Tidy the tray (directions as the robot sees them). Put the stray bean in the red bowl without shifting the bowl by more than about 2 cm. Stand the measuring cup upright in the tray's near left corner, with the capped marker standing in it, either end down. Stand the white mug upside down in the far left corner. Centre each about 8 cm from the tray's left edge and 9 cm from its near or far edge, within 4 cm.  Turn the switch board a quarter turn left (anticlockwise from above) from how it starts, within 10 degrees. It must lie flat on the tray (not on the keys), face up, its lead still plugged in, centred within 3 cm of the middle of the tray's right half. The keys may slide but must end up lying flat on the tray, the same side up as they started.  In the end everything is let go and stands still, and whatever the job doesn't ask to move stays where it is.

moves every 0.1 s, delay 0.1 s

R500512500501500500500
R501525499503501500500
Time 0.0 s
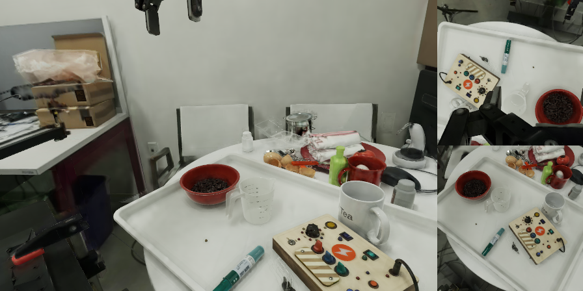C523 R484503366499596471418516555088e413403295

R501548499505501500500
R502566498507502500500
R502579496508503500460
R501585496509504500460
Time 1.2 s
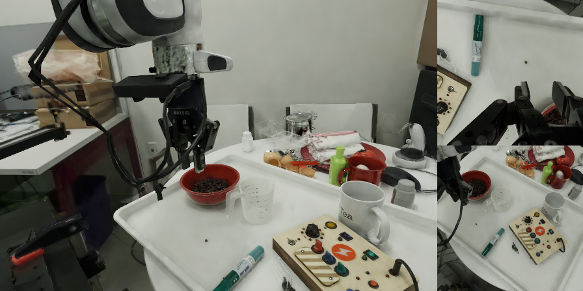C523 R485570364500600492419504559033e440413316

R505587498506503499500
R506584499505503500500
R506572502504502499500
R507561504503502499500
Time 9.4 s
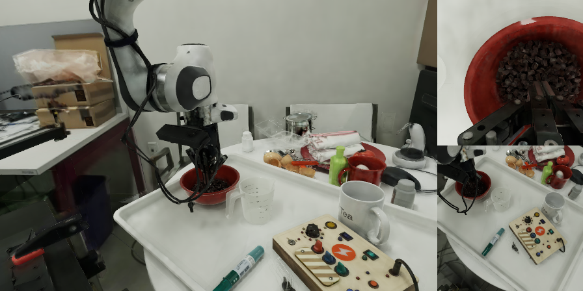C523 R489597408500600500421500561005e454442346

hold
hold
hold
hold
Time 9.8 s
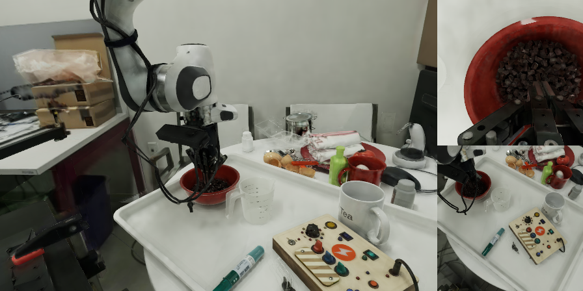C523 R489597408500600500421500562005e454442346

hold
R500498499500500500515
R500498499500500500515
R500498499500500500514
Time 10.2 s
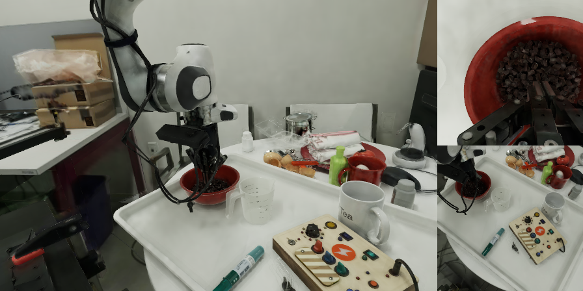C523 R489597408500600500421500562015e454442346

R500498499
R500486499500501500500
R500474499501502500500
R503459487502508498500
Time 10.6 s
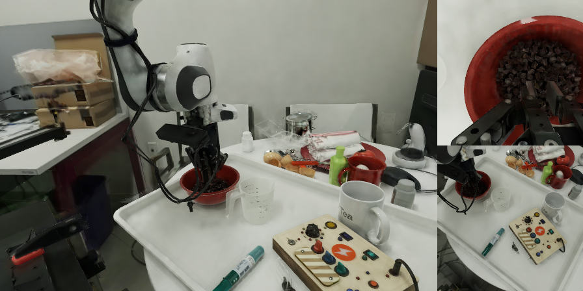C523 R489594409501600501422500563020e453439343

R505447474503513496500
R510449451505519494540
R514455432506524492540
R515463421507525492540
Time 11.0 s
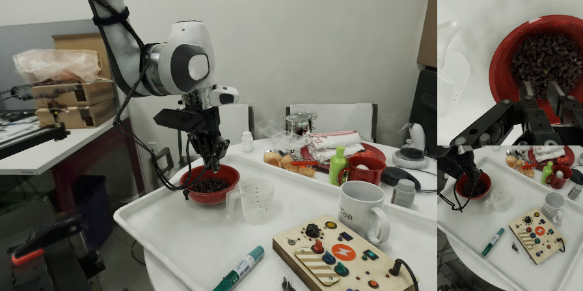C523 R495582397509599506435502576037e449429337

R514468419507525492537
R509472431506521494527
R506475443505518495517
R501481466503511497508
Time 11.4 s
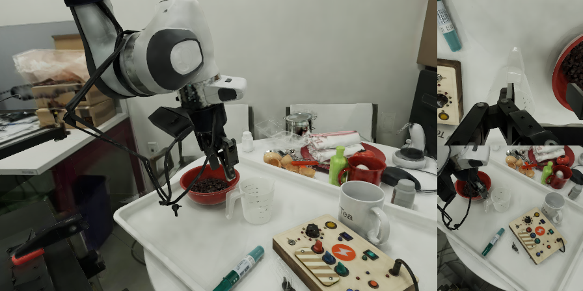C523 R500575376517598508453501588070e444421329

R498487484502506498500
R497492497
R498495502
R500497502
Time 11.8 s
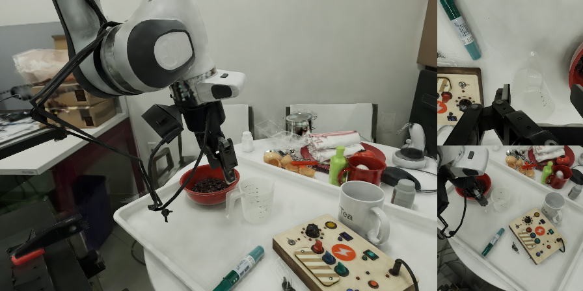C523 R499573373518598509456500590070e442418327

R502497501
R502497500
R502498500
hold
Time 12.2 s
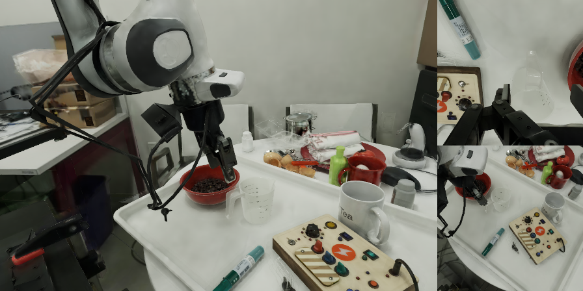C523 R500573373519598509457500590070e442418327

hold
hold
hold
hold
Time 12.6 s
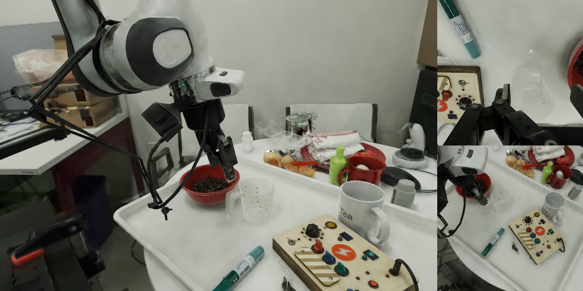C523 R500572374519598509457500590070e442418327

hold
R502510501498499503478
R503519502497500506478
R506532503495500511481
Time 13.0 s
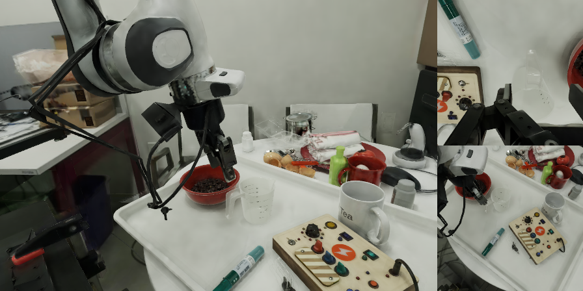C523 R499573374518598509458499591056e443419327

R511542504493500514492
R515547506493500514500
R515549508493500513500
R511543508495499510500
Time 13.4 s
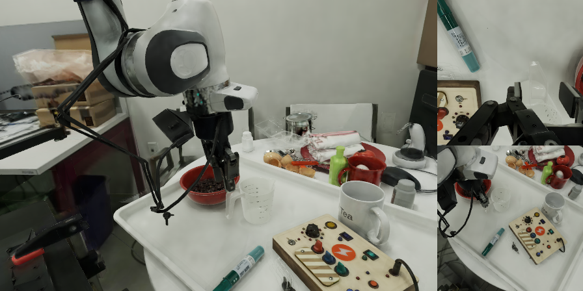C523 R502583373505600502459500591047e451424328

R506536508497499507500
R503526507498499505500
R502517505499499504500
R502511504499499503500
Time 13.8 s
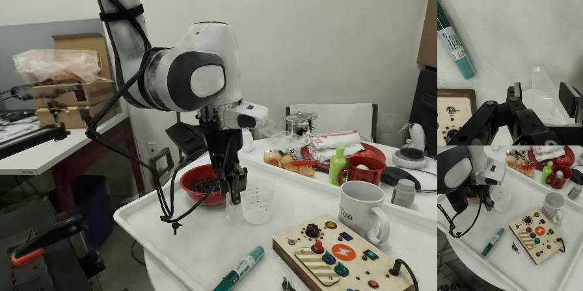C523 R502589374503600501459500591047e456429331

R502508503499499503500
R502507502499499503500
R501507502499499503500
R501507502
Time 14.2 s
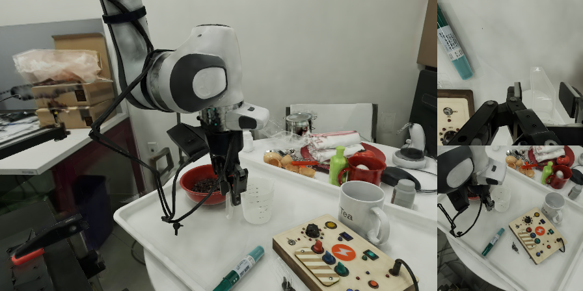C523 R502590375501600500458500591047e457430331

R501506501
R500504501500500501460
R500501501500500500460
R500499500500500500460
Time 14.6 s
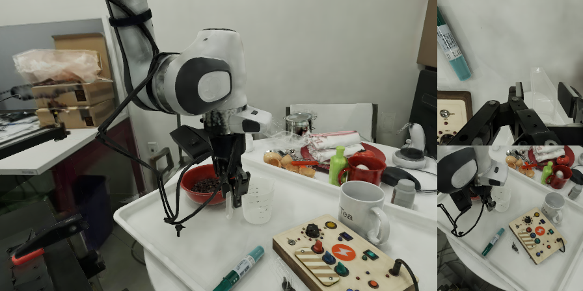C523 R503592375500600500458500591029e459432331

R499498500500500500466
R499498500500500500476
R499498499500500500476
R499485499500499500476
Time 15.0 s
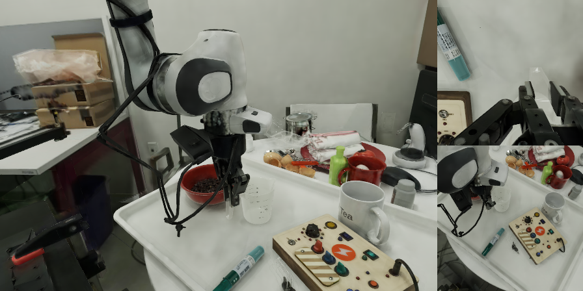C523 R503592375500600500458500591024e458431330

R498472499
R494449499500493500490
R489430498500488499490
R475429495500478499490
R462434491500470499490
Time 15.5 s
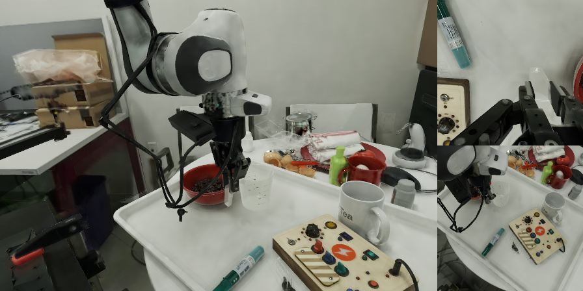C523 R502579378499600500448499586024e453424326

R451454487500465499490
R447472485500462499490
R447486484500461498490
R449492486500460498490
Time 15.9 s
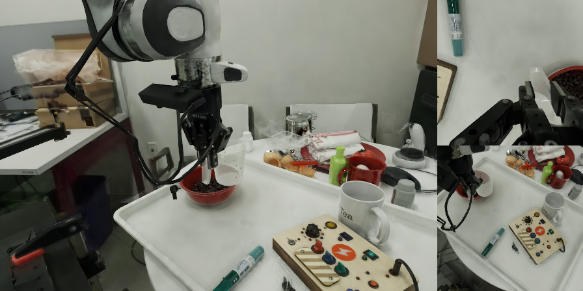C523 R487568377497600500421498561024e444415318

R451494489501460497490
R453494492502459497490
R455493493503460496490
R456493494504461496490
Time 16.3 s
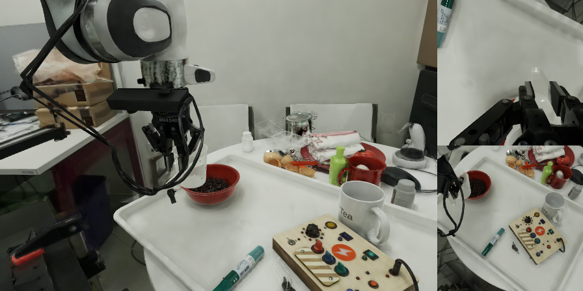C523 R471569375496600497403497524024e439412316

R462503494504466496490
R466513495504470496490
R476526496504480497490
R483536499504488498490
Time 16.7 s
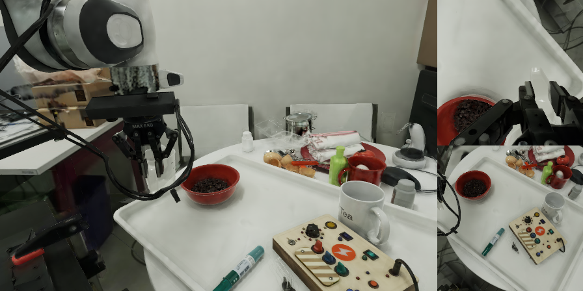C523 R460573373499600497400499490024e438413319

R489543502504496499490
R491546505503499499490
R494541507503501500490
R496535510503501499490
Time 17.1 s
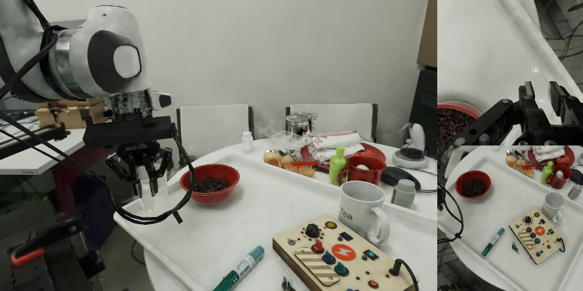C523 R457583371499600497401499487024e442418326

R499526510503502499490
R500519510503502499490
R500511509504502499490
R500506508504501499490
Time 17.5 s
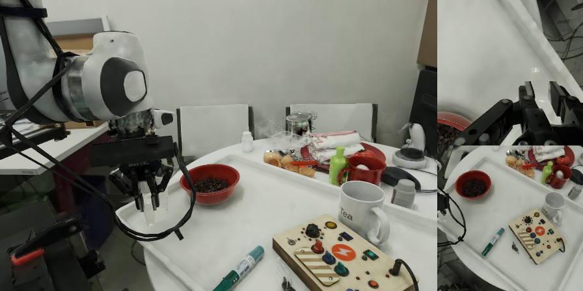C523 R457590372499600497401498487024e444423333

R499502507504501499490
R499500507504501499490
R498499507504502499490
R498499507504502499490
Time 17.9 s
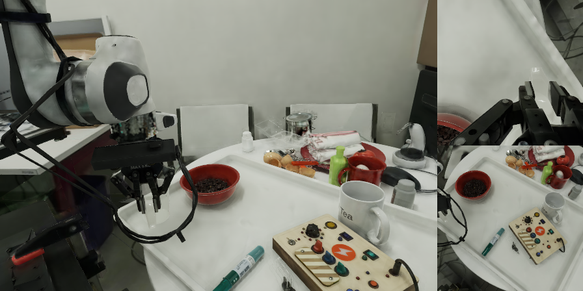C523 R458591372499600498401499487024e444424334

R498500504502502499490
R497500502
R498500501
hold
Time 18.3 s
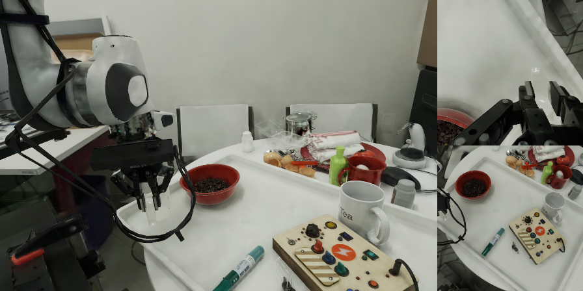C523 R457591374500600500401500488024e444424335

hold
hold
hold
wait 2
R500499499500499500520
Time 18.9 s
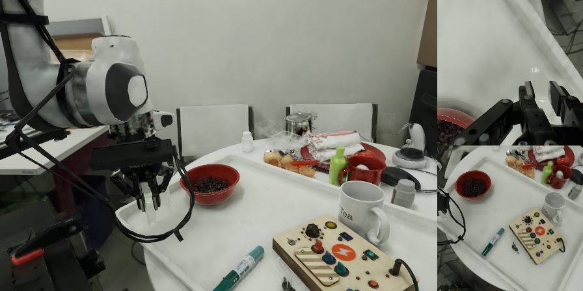C523 R457591374500600500401500489024e444424335

R500499499500499500520
R500499499500500500520
R500499499500500500511
R500488495499501501500
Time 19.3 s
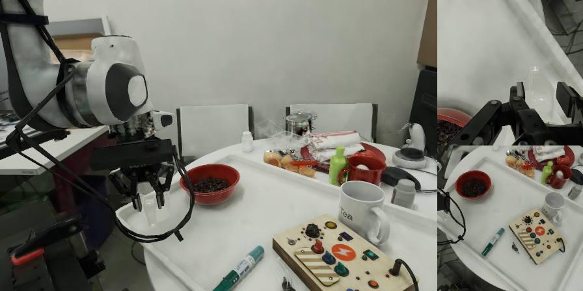C523 R457591374500600500401500488044e444424334

R501477492498503502500
R504460483495507503500
R508444474492510504500
R523449461492517503500
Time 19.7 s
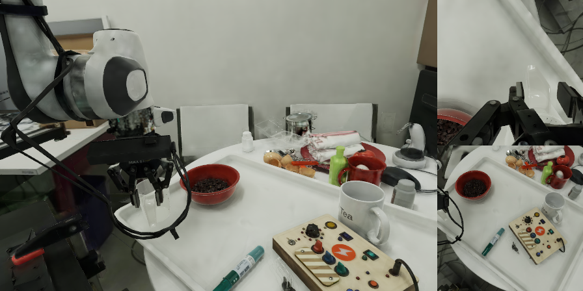C523 R457585373496600498400496495043e445420327

R535460449493523502500
R545481439496530501511
R548498436498533500511
R550513437501534499509
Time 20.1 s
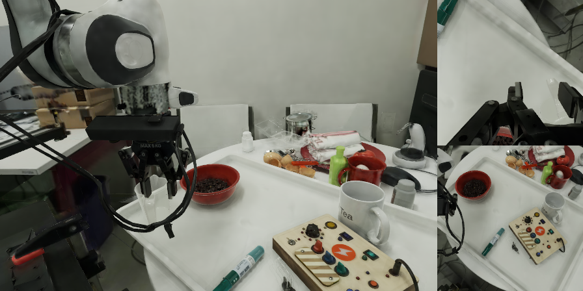C523 R471577358495600495403496523055e444414315

R551521442504535497500
R548528448506534495500
R546533453507532494500
R538533462506527495500
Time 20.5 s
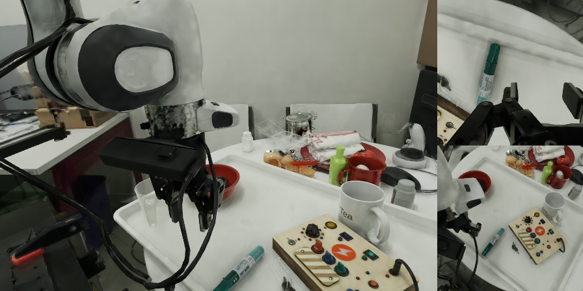C523 R488582340500600501416499554055e452417311

R532531469505523496500
R522523483504515497500
R514515494502509499500
R508509501501504500500
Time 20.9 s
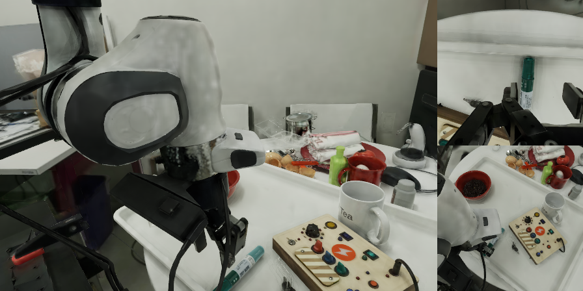C523 R495589331504600505427499568055e460422310

R505504503
R504502503
R502502503
R501503503
